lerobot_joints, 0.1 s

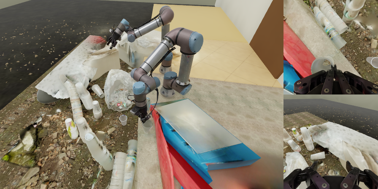R joints -82 -95 -111 -22 104 160, 637 -176 469, 60 32 -73, 53 -85 6, 87. L joints 135 -85 115 -120 -82 -187, 218 644 311, -11 9 -99, 78 -61 -14, 2. Camera 192 1258 1171, 5 -72 -69, -100 -6 0
{"right_j1.pos": -82.3, "right_j2.pos": -94.7, "right_j3.pos": -111.3, "right_j4.pos": -22.2, "right_j5.pos": 103.7, "right_j6.pos": 160.3, "right_grip.pos": 100, "left_j1.pos": 134.7, "left_j2.pos": -84.8, "left_j3.pos": 115.0, "left_j4.pos": -119.8, "left_j5.pos": -82.1, "left_j6.pos": -186.8, "left_grip.pos": 3}

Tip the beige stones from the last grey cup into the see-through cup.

{"right_j1.pos": -73.2, "right_j2.pos": -94.6, "right_j3.pos": -119.8, "right_j4.pos": -6.2, "right_j5.pos": 106.9, "right_j6.pos": 163.4, "right_grip.pos": 100, "left_j1.pos": 134.7, "left_j2.pos": -84.8, "left_j3.pos": 115.0, "left_j4.pos": -119.8, "left_j5.pos": -82.1, "left_j6.pos": -186.8, "left_grip.pos": 0}
